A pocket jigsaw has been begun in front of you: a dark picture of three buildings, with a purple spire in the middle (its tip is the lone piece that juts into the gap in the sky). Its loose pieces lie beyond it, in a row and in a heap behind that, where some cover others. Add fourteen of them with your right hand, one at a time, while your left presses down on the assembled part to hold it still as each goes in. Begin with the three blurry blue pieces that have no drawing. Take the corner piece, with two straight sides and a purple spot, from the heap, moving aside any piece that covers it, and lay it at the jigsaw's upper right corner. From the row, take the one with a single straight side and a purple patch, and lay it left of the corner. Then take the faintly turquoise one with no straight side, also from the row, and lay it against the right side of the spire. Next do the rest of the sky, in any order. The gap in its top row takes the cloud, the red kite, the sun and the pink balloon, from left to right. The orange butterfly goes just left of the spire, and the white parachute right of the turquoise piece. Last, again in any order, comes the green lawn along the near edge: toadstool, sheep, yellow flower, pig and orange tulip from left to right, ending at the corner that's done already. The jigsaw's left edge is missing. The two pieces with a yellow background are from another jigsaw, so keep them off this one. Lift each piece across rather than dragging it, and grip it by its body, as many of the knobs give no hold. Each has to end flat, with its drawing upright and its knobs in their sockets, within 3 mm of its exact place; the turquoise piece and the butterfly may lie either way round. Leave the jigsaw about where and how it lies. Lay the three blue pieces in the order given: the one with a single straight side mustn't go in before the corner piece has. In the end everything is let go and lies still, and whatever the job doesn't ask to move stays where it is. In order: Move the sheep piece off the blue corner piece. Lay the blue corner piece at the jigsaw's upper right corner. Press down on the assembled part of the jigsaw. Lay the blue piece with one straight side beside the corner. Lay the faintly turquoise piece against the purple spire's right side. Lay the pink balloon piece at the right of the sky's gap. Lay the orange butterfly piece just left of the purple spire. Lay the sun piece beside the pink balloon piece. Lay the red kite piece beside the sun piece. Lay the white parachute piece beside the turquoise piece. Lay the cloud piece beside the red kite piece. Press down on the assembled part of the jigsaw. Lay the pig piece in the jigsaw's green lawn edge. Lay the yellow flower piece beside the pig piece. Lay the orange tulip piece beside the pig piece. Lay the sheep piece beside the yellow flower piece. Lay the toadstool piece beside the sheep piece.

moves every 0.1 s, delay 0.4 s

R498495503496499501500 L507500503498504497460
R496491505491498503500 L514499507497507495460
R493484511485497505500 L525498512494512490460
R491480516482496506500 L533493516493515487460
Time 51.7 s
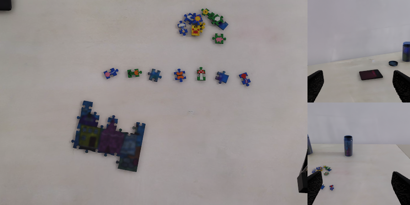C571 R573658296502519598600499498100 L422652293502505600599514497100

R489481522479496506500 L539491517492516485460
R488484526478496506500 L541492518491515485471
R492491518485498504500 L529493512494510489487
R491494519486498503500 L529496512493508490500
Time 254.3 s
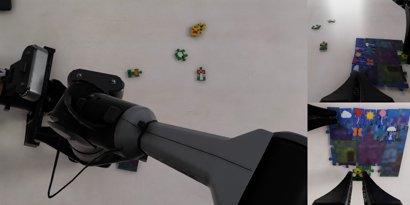C571 R487705294501600500598499482012 L483707314590544491491499400002

hold
hold
hold
R500501500
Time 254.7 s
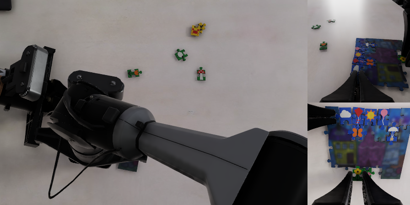C571 R487706294501600500598499483012 L483707314590544491491499400002

R500502499
R499503498500499501500
R499504497
R498504497
R497503497
R497502497499499500500
R498502497
R498501497
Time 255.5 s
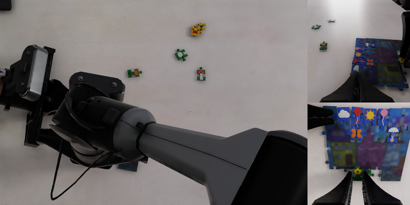C571 R487707294501600500598499483012 L483707314590544491491499400002

R497500497
R497499497
R497499497
R497499498
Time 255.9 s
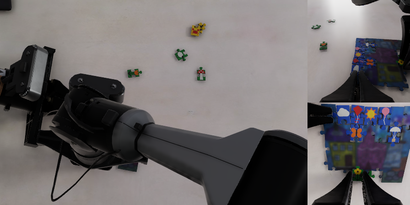C571 R487709294501600500599499483012 L483707314590544491491499400002

R497499498
R498499498
R498499498
R498499499
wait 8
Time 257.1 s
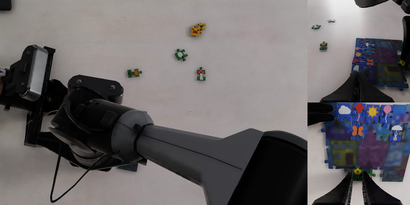C571 R487709293501600500599499484012 L483707314590544491491499400002

hold
R500499500
hold
hold
hold
hold
R500499500500499500514
R500499500500500500506
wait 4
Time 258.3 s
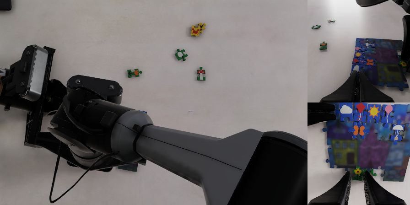C571 R486708293501600500599499484020 L483707314590544491491499400002

hold
R500497501
R500495500
R500489500
R501484499
R505481506500497500500
R508480513500494500500
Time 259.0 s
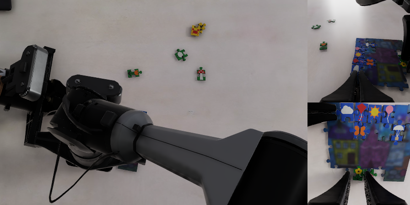C571 R486708293500600500599500484019 L483707314590544491491499400002

R515485525500493499500
R520489534500493499500
R521493536500494499500
R522497537500494499508
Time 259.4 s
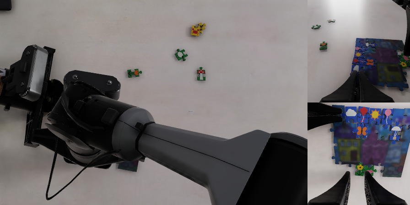C571 R486704294500600500599500486019 L483707314590544491491499400002

R522501537499494499508
R522504535499494498500
R522506534499494498500
R520505532499494498500
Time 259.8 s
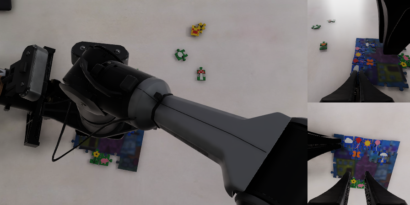C571 R490700305499600501600501493021 L483707314590544491491499400002

R518505528498494498500
R516504523498495498500
R512504513498497498500
R509506510499497499500
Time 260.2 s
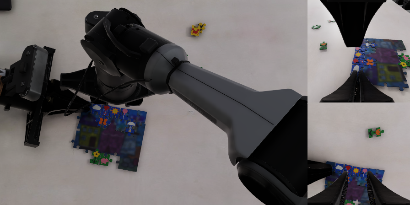C571 R495701317499600501600501499026 L483707314590544491491499400002

R508508508499496499500
R508509509499496499500
R508508509499496499500
R506506507
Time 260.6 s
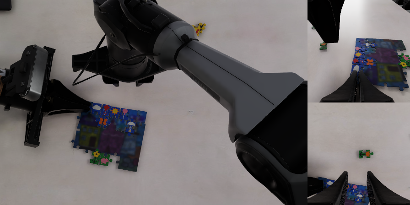C571 R499701325499600501600501504026 L483707314590544491491499400002

R504507504499498500500
R503509502499497500500
R503511501500496500500
R503511501500496499500
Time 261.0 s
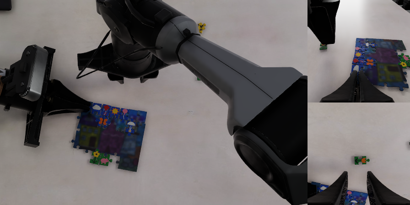C571 R501703327500600500600500509026 L483707314590544491491499400002

R503510501
R504508499
R503506499
R503505500
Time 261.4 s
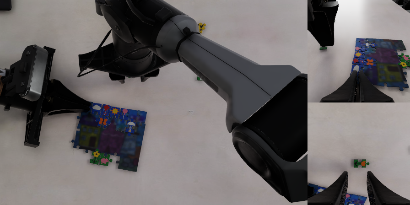C571 R501705328500600500599500513026 L483707314590544491491499400002

R503505499
R503504499
R503504499
R503503500
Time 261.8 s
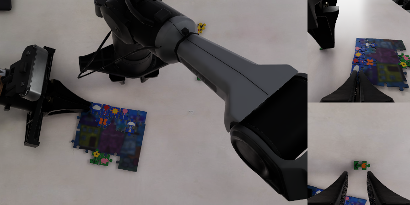C571 R501706328500600500599500514026 L483707314590544491491499400002

R502502500
hold
hold
hold
hold
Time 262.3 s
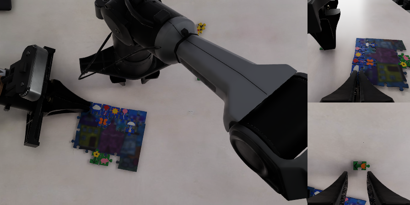C571 R501707327501600499599500514026 L483707314590544491491499400002

R501502501
R502504502
R502507502
R501509501
R500507500
R500504500
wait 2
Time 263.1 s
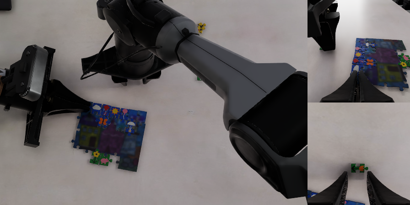C571 R502708328501600499599500514026 L483707314590544491491499400002

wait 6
R500501500500500500487
R500501500500500500487
R500501500500500500493
hold
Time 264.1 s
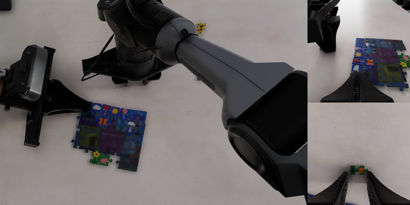C571 R502709328501600499599499514026 L483707314590544491491499400002

hold
hold
R500499499499500500506
R500496499
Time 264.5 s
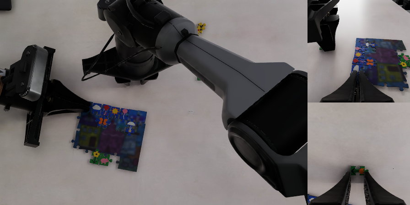C571 R502709328501600499599500514017 L483707314590544491491499400002

R500490499
R500484499
R499479496500492500500
R497474493501484501500
R495473484501479501500
R493476474501476501500
R492483467500475500500
R491488466500475501500
R491490468501476501500
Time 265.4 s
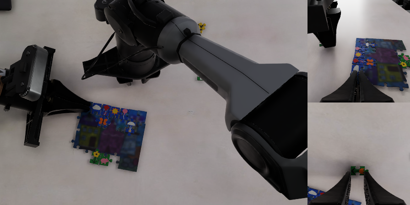C571 R502706327501600500597500524017 L483707314590544491491499400002

R490490469502476502500
R490490470502476502500
R489491470502476502500
R489491470502476502500
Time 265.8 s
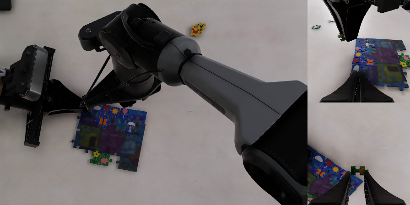C571 R502704317502600498587499550017 L483707314590544491491499400002

R490491470501476502500
R491491472501477502500
R491491475501480502500
R491491479501483502500
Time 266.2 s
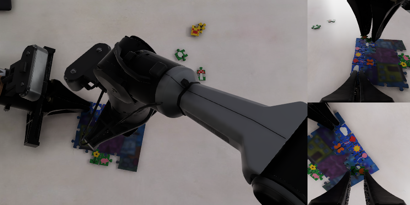C571 R500704306502600499570499571017 L483707314590544491491499400002

R493491487501490502500
R494494491501489502500
R494497493501487502500
R494498492501485502500
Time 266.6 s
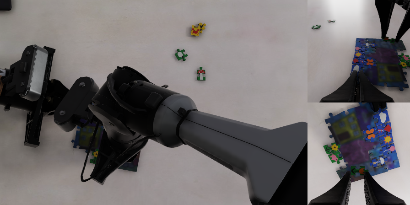C571 R499704297503600499550500587017 L483707314590544491491499400002

R495499495501486502500
R495500497501487502500
R495501498501487501500
R496502499501488501500
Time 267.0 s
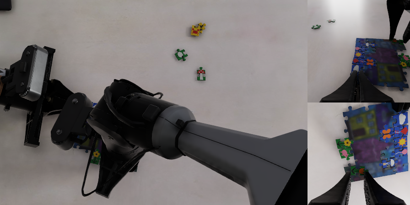C571 R499705294503600499538500593017 L483707314590544491491499400002

R496500499500492501500
R497498499500496501500
R497497498
R497496498
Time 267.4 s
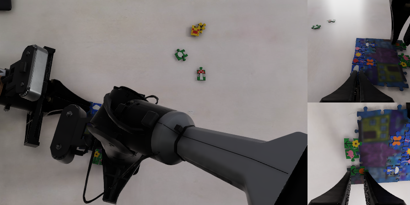C571 R498706293502600500523499597017 L483707314590544491491499400002

R497496498
R496496498
R497496499
R498496500
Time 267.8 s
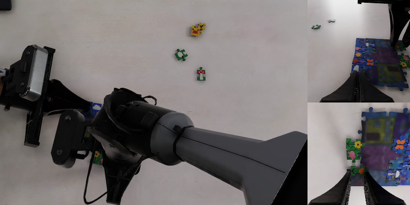C571 R498707293502600500518499598017 L483707314590544491491499400002

R498496500
R498496500
R497497501
R498497501
R498498501
hold
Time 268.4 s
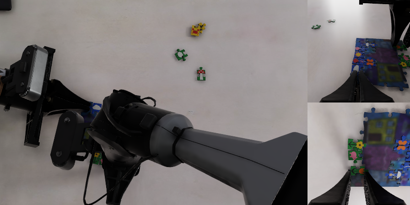C571 R498707293502600500517499598017 L483707314590544491491499400002

hold
hold
hold
R501501499
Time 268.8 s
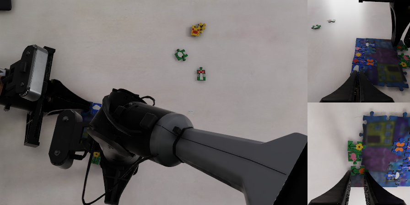C571 R497706293501600501518499598017 L483707314590544491491499400002

R501502498
R500504498499499499500
R500505497
R500505497
R501506497
R501507498
R501507498
R502507498
R502507498
R503507498
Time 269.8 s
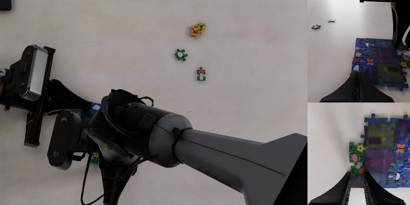C571 R497706292500600501517499599017 L483707314590544491491499400001

R503507498
R502506498
R502504498
R501503499
hold
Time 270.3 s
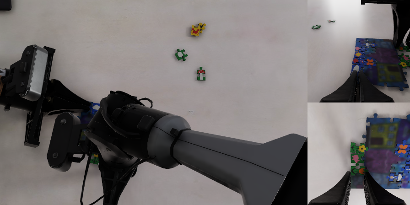C571 R497707292501600500517500599017 L483707314590544491491499400001

hold
hold
hold
R499500500
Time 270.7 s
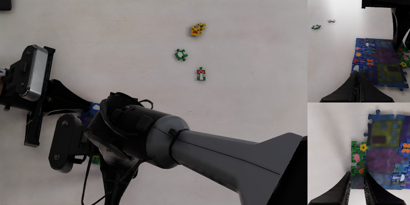C571 R497708292502600500517500599017 L483707314590544491491499400001

R498500501
hold
R499499501
R498498501
R498498501
R498498501
R499498501
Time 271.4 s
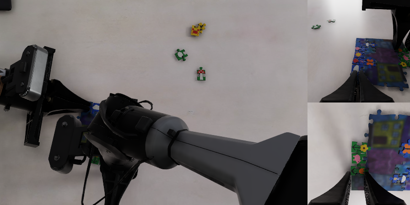C571 R497709292502600500516500599017 L483707314590544491491499400001

R499499501
hold
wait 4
R500500500500500500514
R500500500500500500505
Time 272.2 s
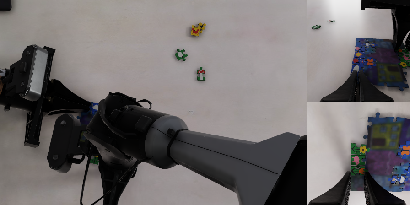C571 R497708292501600500516500599017 L483707314590544491491499400001

hold
hold
hold
hold
hold
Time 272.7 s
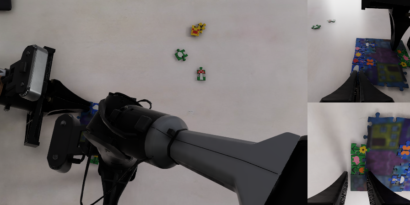C571 R497708292501600500516500599024 L483707314590544491491499400001

R500497500
R500495500
R500489500
R501484500
R504480506500506500500
R507477512500512501500
R515481524500516501500
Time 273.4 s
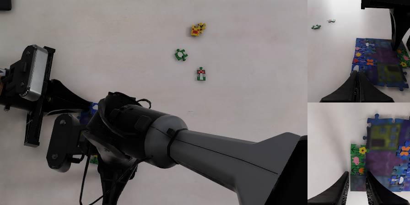C571 R496708292501600500516500599023 L483707314590544491491499400001

R521486532500517501500
R521490531501514500500
R521493532501514500509
R522496534500514500509
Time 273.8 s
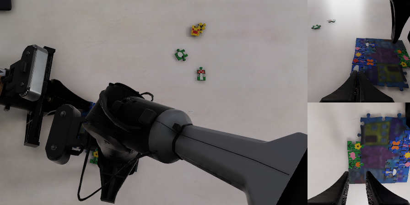C571 R497703294501600500523500597023 L483707314590544491491499400001

R521498532500513500500
R523500533500513500500
R524501534500514500500
R522501530499513500500
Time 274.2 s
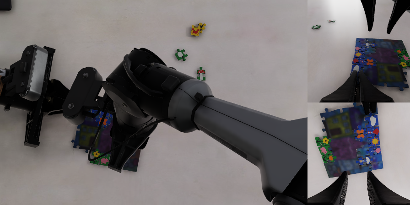C571 R503701305500600500539500592029 L483707314590544491491499400001

R522502531499513499494
R523502533499514499494
R521502530499513500500
R522501529499513500500
